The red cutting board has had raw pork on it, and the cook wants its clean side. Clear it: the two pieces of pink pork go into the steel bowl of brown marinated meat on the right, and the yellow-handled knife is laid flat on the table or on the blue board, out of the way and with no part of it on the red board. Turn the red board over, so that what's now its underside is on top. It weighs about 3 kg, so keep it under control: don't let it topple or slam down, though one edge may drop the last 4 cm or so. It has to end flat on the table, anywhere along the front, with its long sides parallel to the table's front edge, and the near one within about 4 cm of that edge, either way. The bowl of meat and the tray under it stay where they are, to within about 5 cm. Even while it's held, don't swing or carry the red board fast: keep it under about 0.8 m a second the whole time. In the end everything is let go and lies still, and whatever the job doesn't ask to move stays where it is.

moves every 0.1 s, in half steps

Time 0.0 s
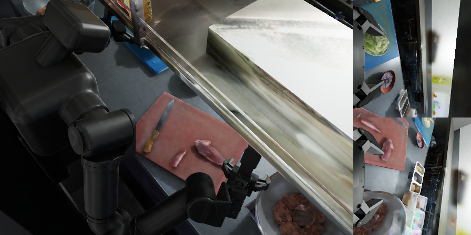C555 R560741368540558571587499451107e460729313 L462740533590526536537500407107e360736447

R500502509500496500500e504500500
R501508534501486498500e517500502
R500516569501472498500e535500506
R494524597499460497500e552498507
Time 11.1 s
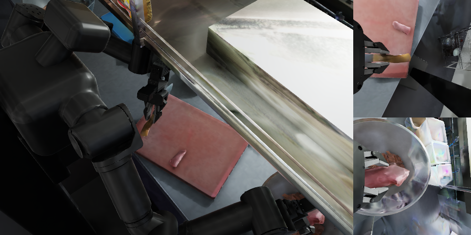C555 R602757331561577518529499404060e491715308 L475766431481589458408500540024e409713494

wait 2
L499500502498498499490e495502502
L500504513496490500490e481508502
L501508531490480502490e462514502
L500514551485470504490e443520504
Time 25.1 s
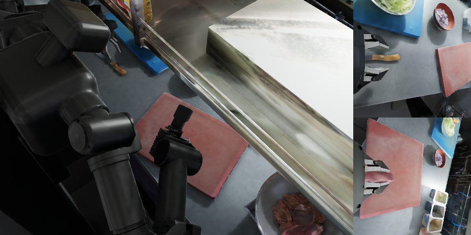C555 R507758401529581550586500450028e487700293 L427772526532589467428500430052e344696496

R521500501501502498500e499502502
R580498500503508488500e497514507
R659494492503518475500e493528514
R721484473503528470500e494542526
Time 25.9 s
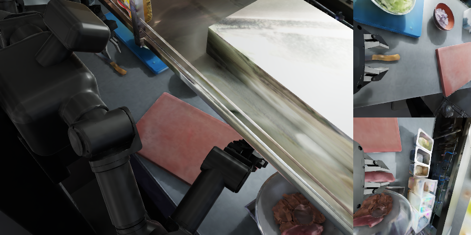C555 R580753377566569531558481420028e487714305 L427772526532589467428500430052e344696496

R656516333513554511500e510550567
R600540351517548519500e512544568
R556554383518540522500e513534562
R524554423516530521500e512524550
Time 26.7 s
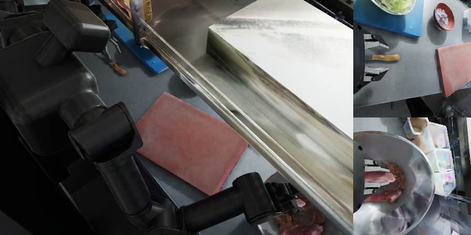C555 R599764346562576517526500403028e490724320 L427772526532589467428500430052e344696496

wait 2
R498504499
hold
R517524493500512504500
R536548486499524506500
R546556493499526506500
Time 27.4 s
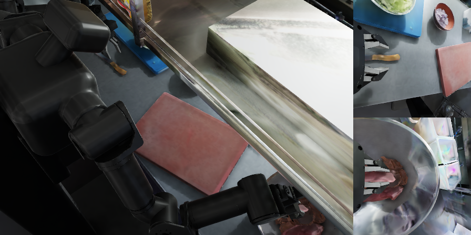C555 R603771343561578509515500401028e493724325 L427772526532589467428500430052e344696496

R546554496499526506500
R537542498499522506500
R528530502500512504500
R524524501
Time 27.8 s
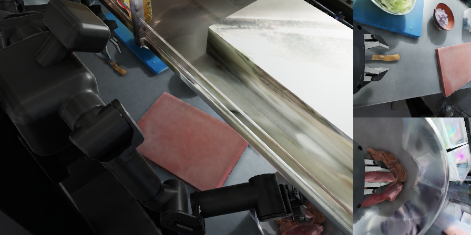C555 R610779342560580501502499400028e499723333 L427772526532589467428500430052e344696496

R514514498500500500522
R504504497500500500522
R498504499499500502516
hold
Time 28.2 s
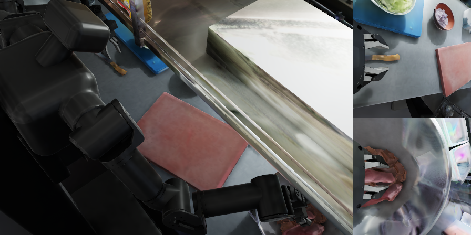C555 R612780341560580501502499400049e500723334 L427772526532589467428500430052e344696496

hold
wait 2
R494474513495498493500
R490448526491498487500
R483428541487496481500
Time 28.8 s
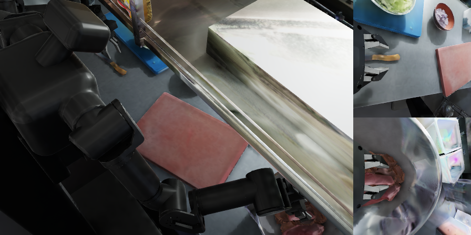C555 R611775344563578498503495400049e498725334 L427772526532589467428500430052e344696496

R478418545486496478500
R477412549485494475500
R477412549485494475500
R477414549484494477500
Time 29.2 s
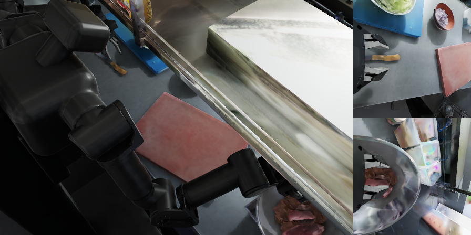C555 R606755354577564491504482402049e490730337 L427772526532589467428500430052e344696496

R477412549484494477500e484508497
R478422545485494480500e490504493
R482436538488494483500
R490466522494498490500
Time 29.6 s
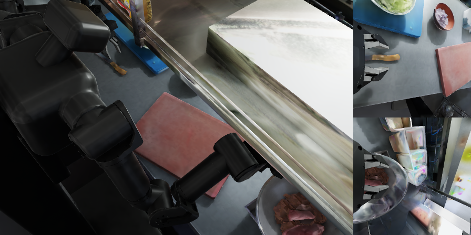C555 R603740362585552488504473404049e488731337 L427772526532589467428500430052e344696496

R497490507
hold
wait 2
R500508518501494503500e503500504
R500534564504484511500e512498517
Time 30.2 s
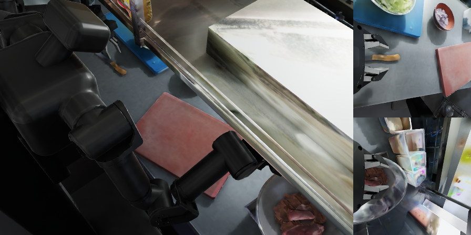C555 R602740363585552489505472404049e488731337 L427772526532589467428500430052e344696496

R495564622505470522500e526494534
R482586676508456530500e538488551
R465594707505448536500e545482564
R441598716502442538500e549476573
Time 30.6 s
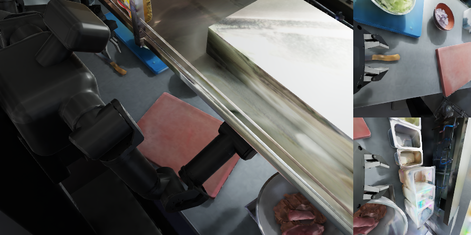C555 R597760401568571519543482411049e495728348 L427772526532589467428500430052e344696496

R422588704499442539500e550468575
R410578674492446540500e549462574
R412564637487452536500e546458571
R424548599485460531500e539458561
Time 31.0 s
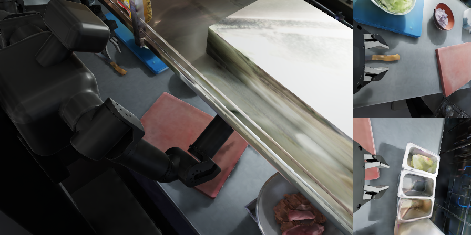C555 R578776433535588534575496435049e504721362 L427772526532589467428500430052e344696496

R439538562486468524500e532462549
R459524534488478516500e523470535
R478512514491488509500e514480522
R493502505496496505500e506490512
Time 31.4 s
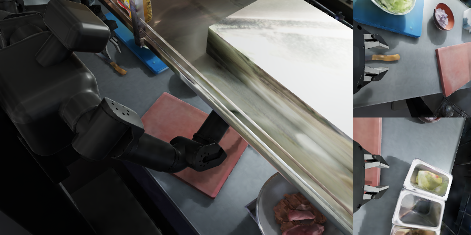C555 R570781440520593531584500446049e508716368 L427772526532589467428500430052e344696496

hold
hold
hold
hold
R499516502
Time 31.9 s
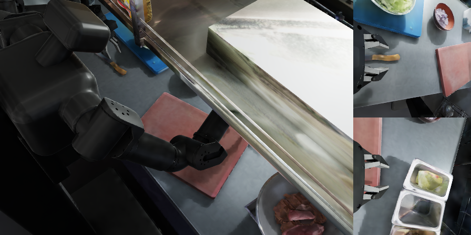C555 R570781440520593531584500446049e508716369 L427772526532589467428500430052e344696496

R499530502
R498542499
R497550496
R495548496
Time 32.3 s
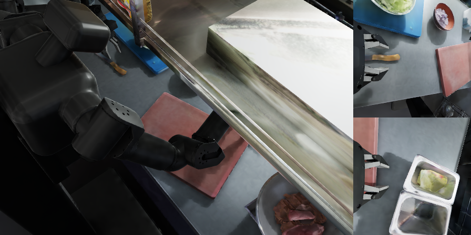C555 R571789440520593531584500446049e507717370 L427772526532589467428500430052e344696496

R495544497
R492524485500502500500
R487510472
R488502461504506497500e488524446
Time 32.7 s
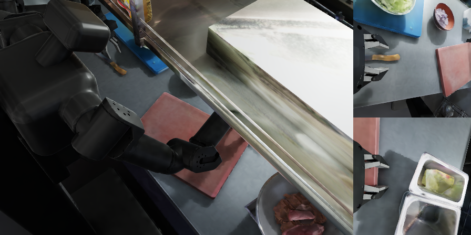C555 R569793438520593531584500445049e506719368 L427772526532589467428500430052e344696496

R488504452504510495500e483528439
R486512438503512499500
R482516431502514501500
R478516430500514500500
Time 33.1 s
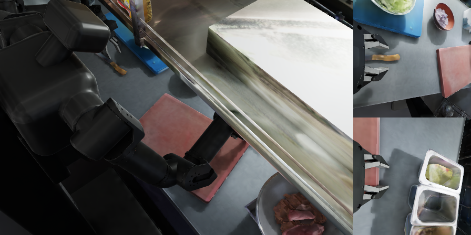C555 R568791430527590535579500439049e500725356 L427772526532589467428500430052e344696496

R474518430501514498500
R472518433503514499500
R470520432502514501500
R469520434500512500500
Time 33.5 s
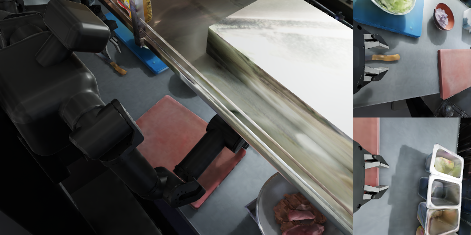C555 R565790420533587536573500432049e491731347 L427772526532589467428500430052e344696496

R467520435500512500500e454518447
R466518437500512500500
R465520434500512500500
R467520440500512500500
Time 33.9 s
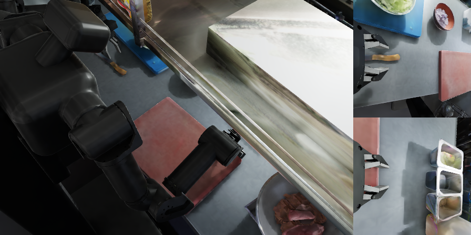C555 R561790410539585536567500426049e483733339 L427772526532589467428500430052e344696496

R466520446500512500500
R469520454499510502500
R473520463498506504500e475500468
R483504476497502505500e497496479
